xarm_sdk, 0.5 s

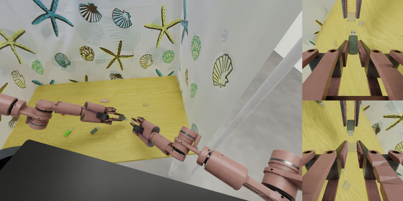R 413 202 92, 53 68 -50, 77 -14 62, 18. L 423 280 91, 44 -60 -67, -77 13 -62, 19. Base. Head 15 50. Camera 59 18 728, 62 16 -77, 25 -97 0
right.set_servo_cartesian([413.4, 201.6, 92.5, 128.9, -36.6, 116.5])
right.set_gripper_position(183)
left.set_servo_cartesian([422.5, 279.6, 91.2, -137.2, -23.6, -120.2])
left.set_gripper_position(198)
base.move(0.0, 0.0, 0.0)
head.move(14.9, 50.0)

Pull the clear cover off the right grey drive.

right.set_servo_cartesian([427.4, 162.1, 80.0, 139.9, -46.3, 95.8])
right.set_gripper_position(123)
left.set_servo_cartesian([402.9, 312.6, 75.5, -149.8, -32.4, -89.5])
left.set_gripper_position(138)
head.move(14.9, 49.8)
